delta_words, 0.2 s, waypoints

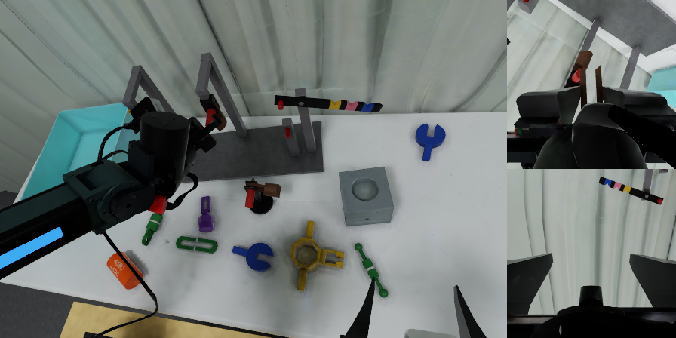R 75 441 69, 17 6 98, -98 0 17, 85. L -238 463 369, -3 56 83, -89 36 -28, 29. Camera 705, -22 84 50, 97 26 0

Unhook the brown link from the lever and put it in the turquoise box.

R right 0 L left 32 down 12 near 14 tipnear 2 ccw 3 tipright 6 close 29
